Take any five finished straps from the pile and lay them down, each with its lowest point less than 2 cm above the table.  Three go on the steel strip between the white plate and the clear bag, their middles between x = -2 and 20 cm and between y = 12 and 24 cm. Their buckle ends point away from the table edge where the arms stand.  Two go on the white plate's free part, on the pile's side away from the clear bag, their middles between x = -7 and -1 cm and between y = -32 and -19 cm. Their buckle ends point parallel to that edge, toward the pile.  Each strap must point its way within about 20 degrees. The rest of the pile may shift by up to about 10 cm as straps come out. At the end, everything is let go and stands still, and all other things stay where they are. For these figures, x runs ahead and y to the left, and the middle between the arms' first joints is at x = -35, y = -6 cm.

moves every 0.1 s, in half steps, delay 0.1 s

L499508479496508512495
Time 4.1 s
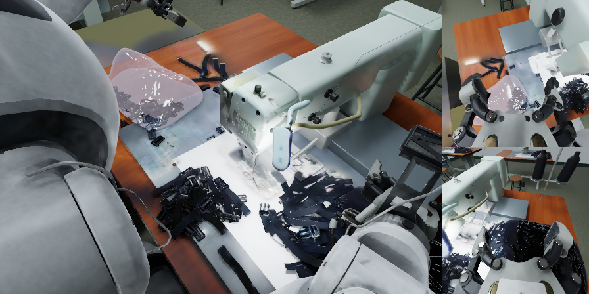C549 R578600321563525574576498436121e476629257 L475601460576559527534498406121e369606414

L498518458493516525495
L497526429492528542485e490420574
L496534408491538554488e501394592
L488544402499544560481
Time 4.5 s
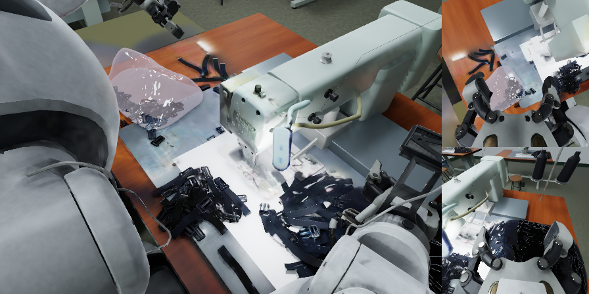C549 R578600321563525574576498436121e476629257 L474607448563577511519498402109e370597423

L489548397501548557487
L486558395507556549480e546388564
L481568394513562545486
L479580387515572532480e565460528
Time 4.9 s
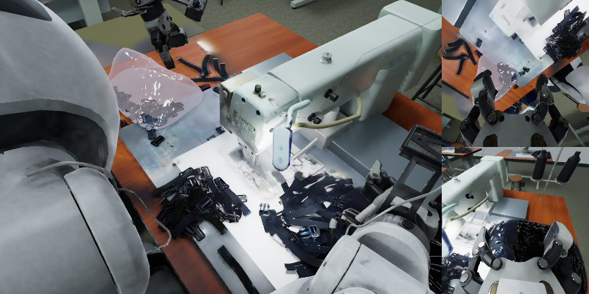C549 R578600321563525574576498436121e476629257 L472618426531595495484500401085e376577437

L477590383514580524486e561500512
L477594390505578509481
L478594402498576499488
L472598407492574497484
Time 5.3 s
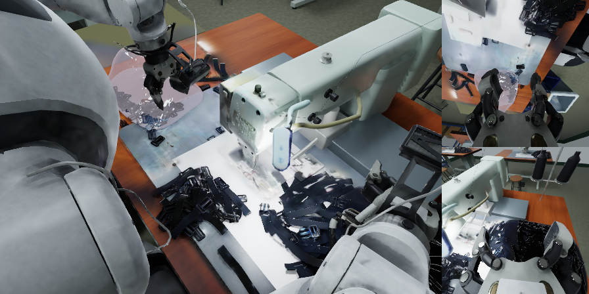C549 R578600321563525574576498436121e476629257 L469636404516598490434504425061e386576439

L472598407490574497490e509528492
L474592413493574499487e527530491
L476586420496576502492
L487572429500574503492
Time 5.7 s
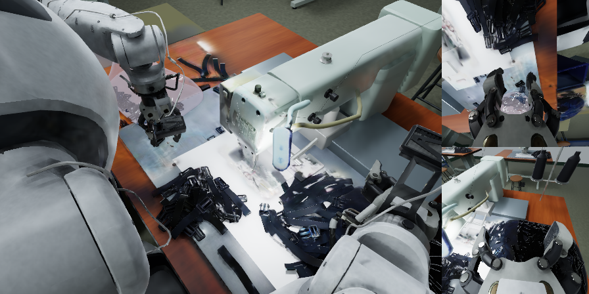C549 R578600321563525574576498436121e476629257 L465655386510597479404504473044e390582437

L492564435506574505495
L503548444513574503500
L510536457521574499500
L515530474528572494500
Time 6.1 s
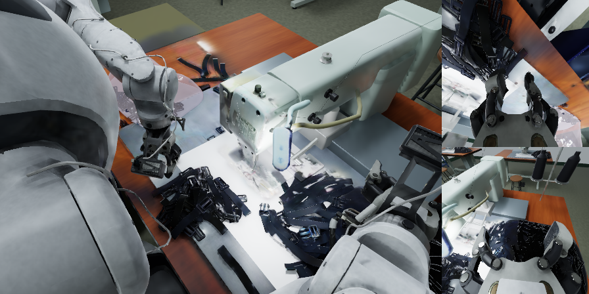C549 R578600321563525574576498436121e476629257 L464667372498598482404503527037e409584435

L515528471525572491500e641432463
L511522476519558492500e605448463
L510516487515542494500
L505510494507520498500
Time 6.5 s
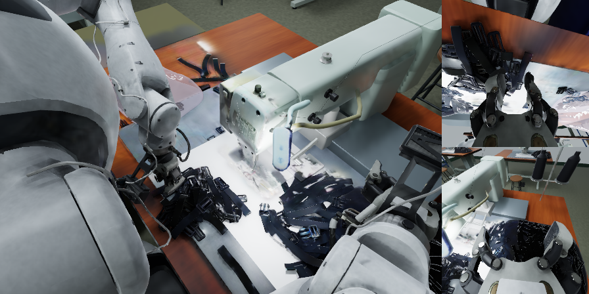C549 R578600321563525574576498436121e476629257 L466672366499600498426501567037e433573430

hold
hold
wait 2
L499504502
L499508502
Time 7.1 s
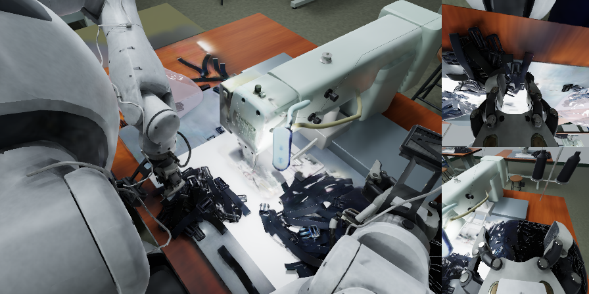C549 R578600321563525574576498436121e476629257 L466673365499600500429500571037e436572428

L500512500e522478492
L497510498e530466488
L501506506
L499508504
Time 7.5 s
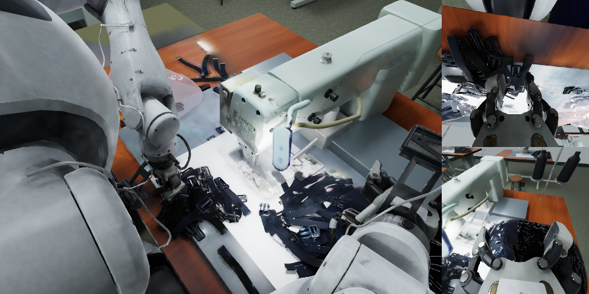C549 R578600321563525574576498436121e476629257 L466675365499600499429500571037e440569427

L499512502e523478487
L498508499e529468482
L502506507
L502510504
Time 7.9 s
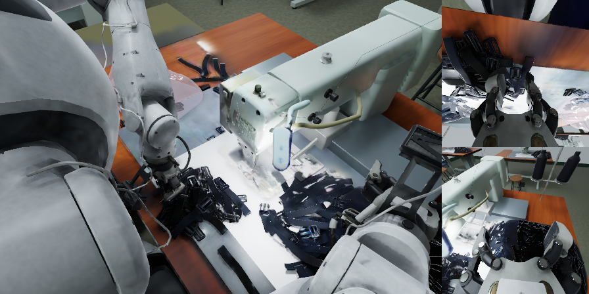C549 R578600321563525574576498436121e476629257 L466677365499600499429500571037e444565424

L500512500e522480482
L497508498e528472477
L502504507
L502506504
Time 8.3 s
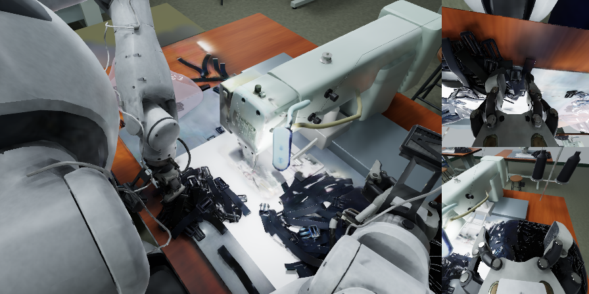C549 R578600321563525574576498436121e476629257 L466678365499600499429500571037e447562422

L502508501
L498508499e518486484
L497508498e520482480
L500500500
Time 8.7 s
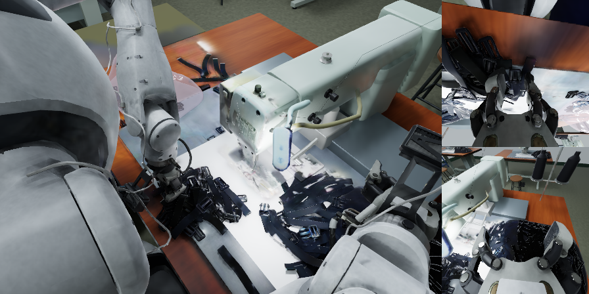C549 R578600321563525574576498436121e476629257 L466679366500600500429500571037e449561420

hold
hold
hold
L500502500500500500464
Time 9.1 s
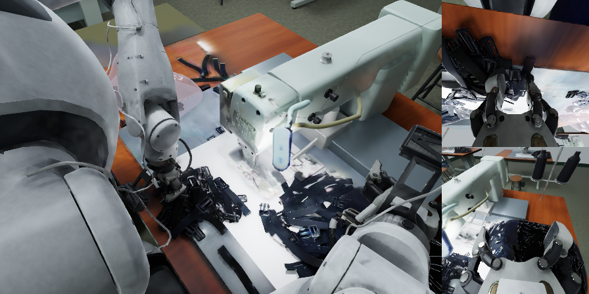C549 R578600321563525574576498436121e476629257 L466679366499600500429500571037e450559419

L500502500500500500464
L497502500500500500477
L497502500500500500477
L493498499500494500477e505490494
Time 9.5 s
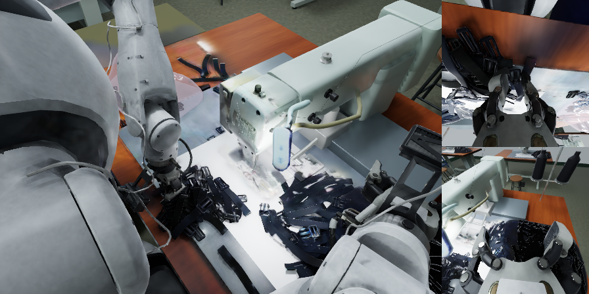C549 R578600321563525574576498436121e476629257 L467679366500600500429500571024e450559419

L488494499500488500490e502490497
L483478499502488501490
L487464500500486500490
L493434502498482499490
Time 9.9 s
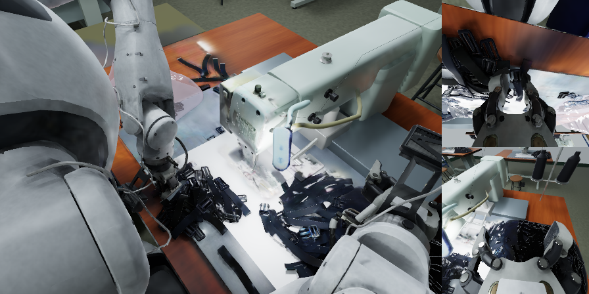C549 R578600321563525574576498436121e476629257 L464677366499600500424499565024e450556419

L495410509500478497490
L503440505500488497490
L506480502
hold
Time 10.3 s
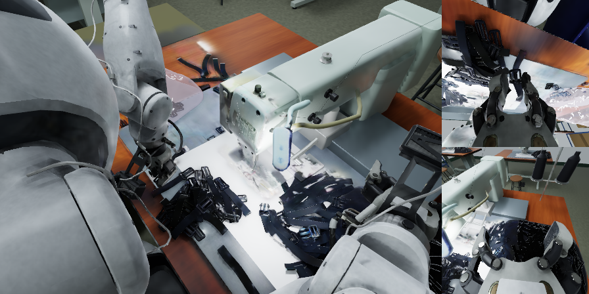C549 R578600321563525574576498436121e476629257 L463665367499600500417499556024e445548423

hold
hold
L498498506500486500490
L493498512500472500490
L488498521501454498490
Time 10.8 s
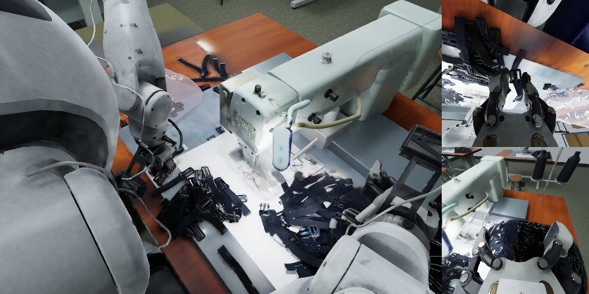C549 R578600321563525574576498436121e476629257 L463664368499600500413499550024e444548425

L481498528500440500490
L475500531499432502490e445524544
L476500534500430500490e440530544
R485518496493496505492 L475500529498430499490
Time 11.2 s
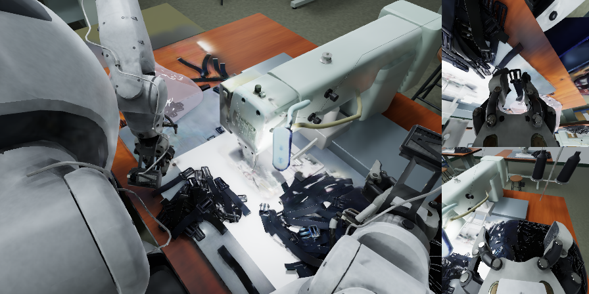C549 R578600321563525574576498436121e476629256 L460664375500600500400500507024e436551431

R468536493489490511492 L475498529497430500490
R445564485480484520481 L475498531499430502490
R429586480473480525485 L478498534500430500490
R419596477469478529476 L483500535500430500490e429530526
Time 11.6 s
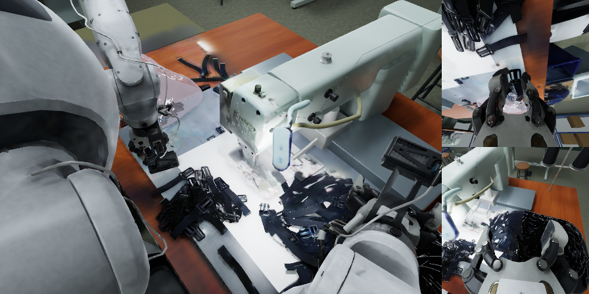C549 R569609320552539576582500443105e474627251 L455663382501600500411500455024e424554438

R416600475470478532483e487462413 L488500539499430502490e427532522
R416600475471478533475e493452405 L495500539497428500490
R410606475469476537483 L503500548500428500490
R406604477469478537476 L512500553500430500490
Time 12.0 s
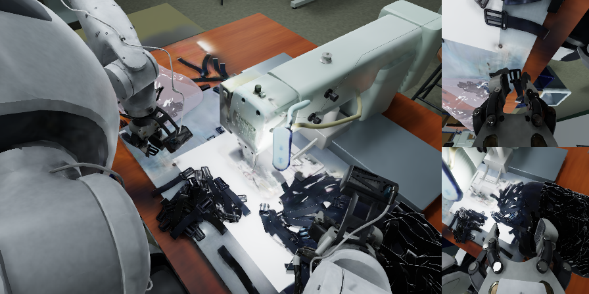C549 R552629315528564572589510456075e472620236 L454663391500600500445500416024e410559442

R404596483472480536484e511454440 L520502556500428500490
R396588490473482537479e518448438 L528502562500428500490e459524504
R389584492472482536487 L531502565500430500490e464528500
R381572503476484534486 L543504569500428500490
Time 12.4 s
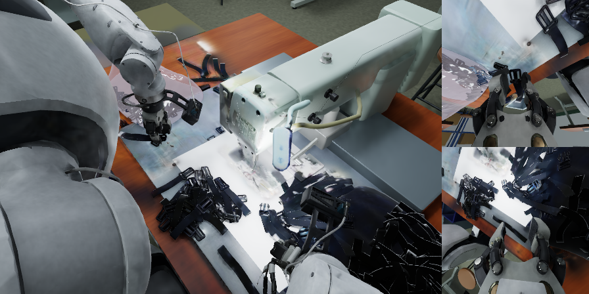C549 R532648312500581559590526465049e474612225 L458663403500600500495500400024e403562443

R377558511481484534491e523470474 L556508574500428500490
R373540523485486529493e529468472 L584514581500438500490
R371530526486488525500 L604520581500450500490
R375520547488494521500 L609526572501462498490
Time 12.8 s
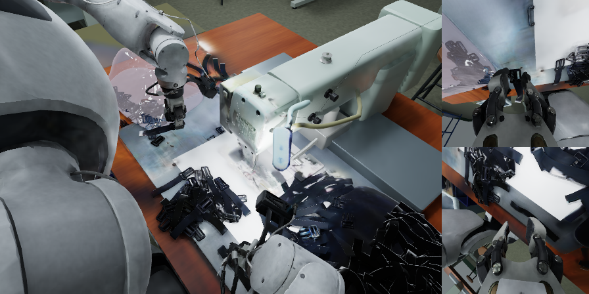C549 R507659315476585547585541468037e478609222 L471665418499600500542500409024e405567442

R385516565488500516500e533520529 L602534562501472498490e576546471
R420518595488512506500e550540559 L566550536500484500490e555550472
R454524611485520496500 L529562515499492502490
R491520622486526489500 L503556502
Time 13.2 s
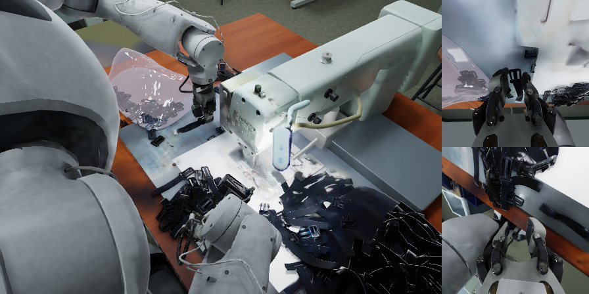C549 R489664329473588539579543456036e484614231 L489672429501600501556500417024e418574437

R516518622487530485500e553550628 L498542499
R526512597490524484500e559524600 L497524498500500500514
R525510568491514485500 L498510496499500502513
R513504535495508493500 L500504497499500502511
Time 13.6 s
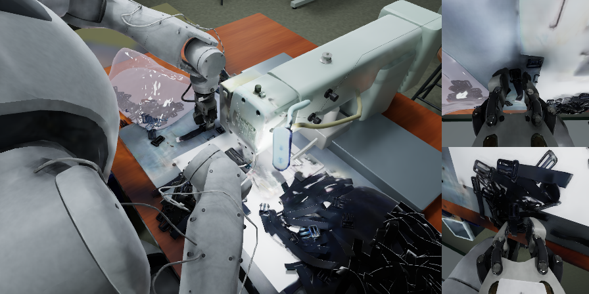C549 R492668350490594534572530437036e491624251 L489679429500600500557500418030e420579435

R500500513
hold
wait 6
R499504502
R498510503500498500500
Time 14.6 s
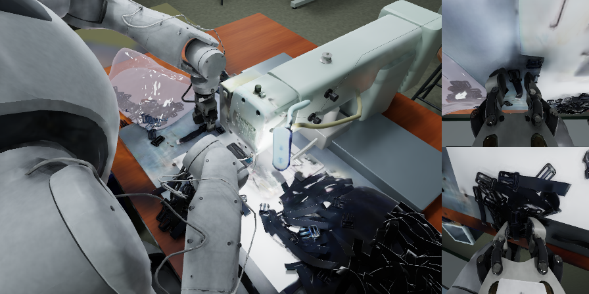C549 R492669353492594532571528435036e493625256 L489680429500600500557500418036e420579435

R496512505
R492512504500496500500e520492498
R492514504e524490498
R500514503
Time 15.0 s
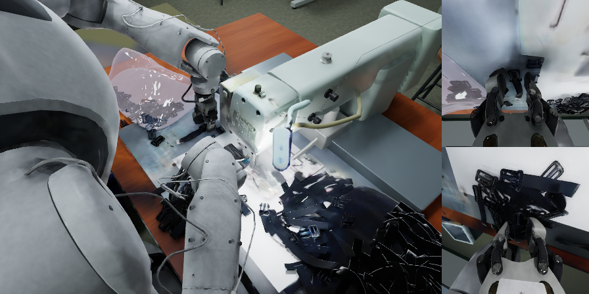C549 R491671354491594532572529437036e494624257 L489680429500600500557500418036e420579435

R499512504
R496512505
R496512505e511494499
R498510503e516492500
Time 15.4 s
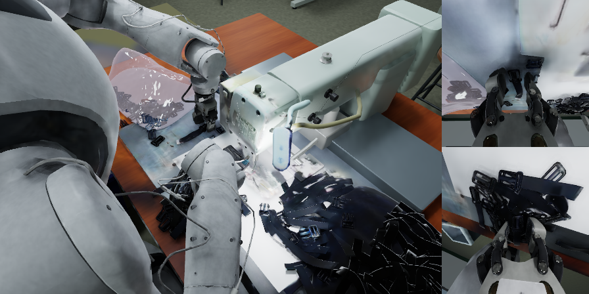C549 R491673355491594532572529437036e495624257 L489680429500600500557500418036e420579435

R504508501
R502508501
R500508503
R500500500
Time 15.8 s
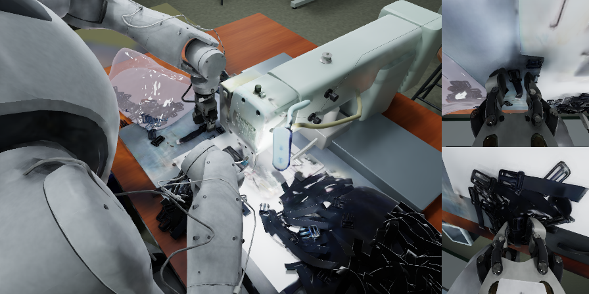C549 R491675355491594532572528437036e496623257 L489680429500600500557500418036e420579435

R500500500
hold
hold
R500502500500500500463
R500502500500500500463
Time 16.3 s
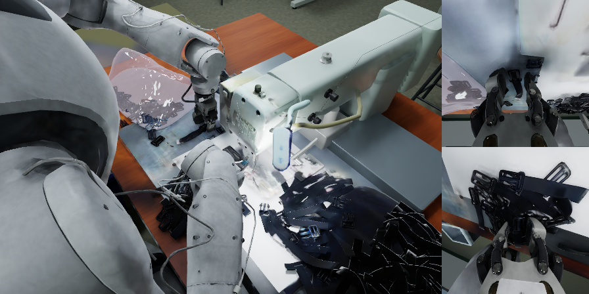C549 R490675356491594533572529437031e496623257 L489680429500600500557500418036e420579435

R502504497500500500474
R502502497500500500475
R502490494500500500475
R503480490e523486493
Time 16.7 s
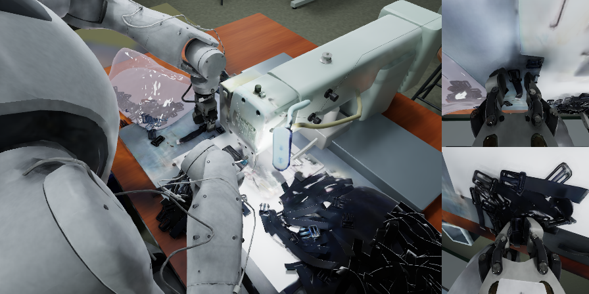C549 R490674356491594533572529437026e497623257 L489680429500600500557500418036e420579435

R507460488e533482490
R508448486
R505464494
R504486501
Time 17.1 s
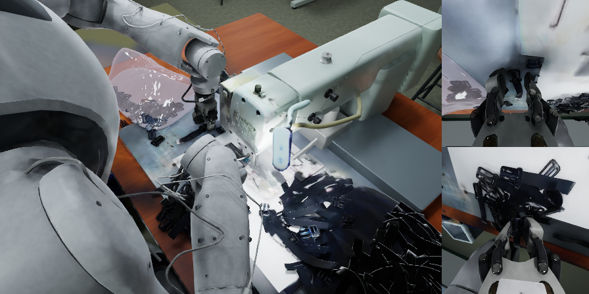C549 R491668353491594532572528437025e501620255 L489680429500600500557500418036e420579435

R500496503
R500496503
R500496503
R500496503
R499496502
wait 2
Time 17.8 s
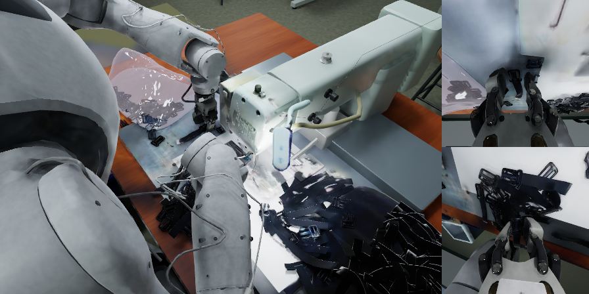C549 R491667353491594533572529437025e502620255 L489680429500600500557500418036e420579435

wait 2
R503500492495490496490
R505498484491480493490
R512500471484462485490
R514500463480450480490e587440522
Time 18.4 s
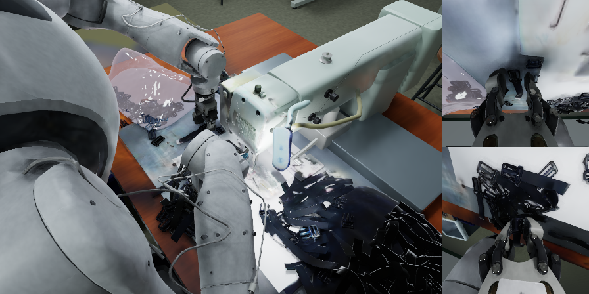C549 R491666350491596527580523445025e506617257 L489680429500600500557500418036e420579435

R522498459481446475490e600420525 L498474499500498500500
R529496457482442471490 L498450499500496500500
R528496458486440469490 L494438485491472495500
R523496457488438470490 L484442465482448494500
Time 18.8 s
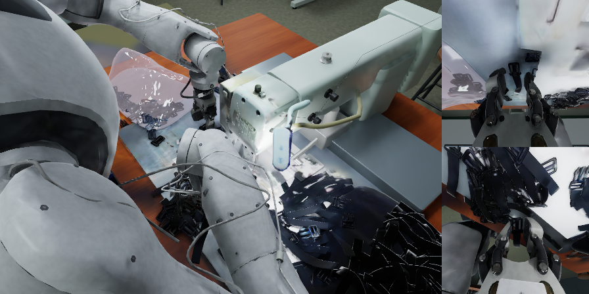C549 R495666342500599512598503479025e522605261 L488674428499600498562499421036e418577436

R532498456492438471490 L473462443477438490500
R542498459497438472490 L471478424477436487500
R564502461496438479490e525436459 L463488395481448485500
R584506464497436485490e522426446 L459484377490452484500e450472515
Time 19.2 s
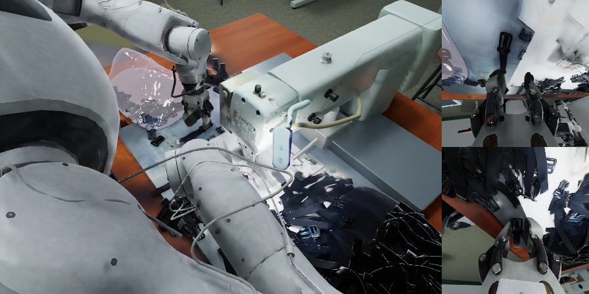C549 R502666334514598511595483526025e529594258 L485667415511598484586483452036e406578439

R609512474495448491490 L448488350495458486500e453508501
R612522481492460497490 L442492328497464488500e466536491
R582540493495478496490 L439502312501472493500e498556480
R544554496497494498490 L441506306502478497500e529570469
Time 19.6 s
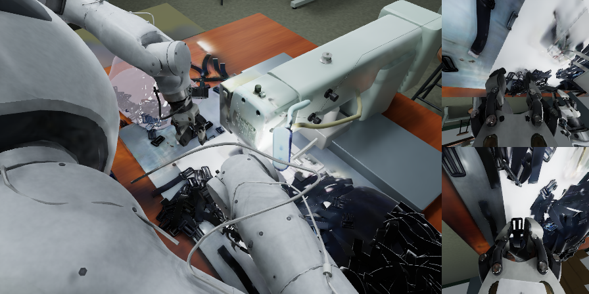C549 R521669330515598514578480559025e531583250 L482665395525596485592472471036e402579439

R510552500 L448514307506486502500e569580455
R503540500 L453522316509494507500e591584439
R499526494499500502514 L466522359508500506500e587564441
R496514492499500502511 L483518408503504505500
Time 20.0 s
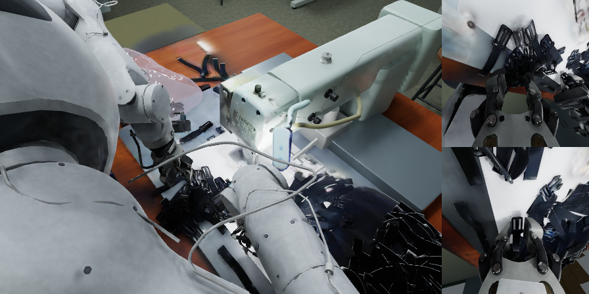C549 R525677331515598514577480561025e531585252 L475668363525597493594474479036e413591431

R498506493499500502509 L496512466
R500504497 L499504489
R500504497
R497504498
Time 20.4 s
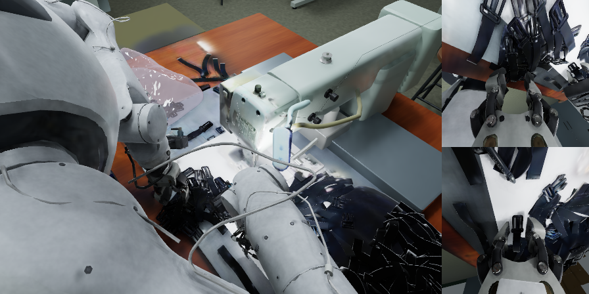C549 R525678331515598513577480561034e531585252 L474670355523597494595476478036e419595426

R497502498
hold
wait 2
L500510500
L501520498500502500500
